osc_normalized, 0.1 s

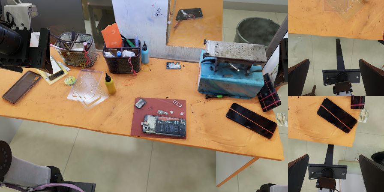R 272 -340 288, 44 3 -90, 4 -100 -1, 87. L 272 348 306, 47 -2 -88, -3 -100 1, 87. Camera -76 -2 712, 55 8 -83, 8 -100 -4

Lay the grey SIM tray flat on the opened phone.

[-0.011, 0.042, -0.034, -0.007, 0.019, 0.038, -1.00, 0.000, 0.000, 0.000, 0.000, 0.000, 0.000, -1.00]
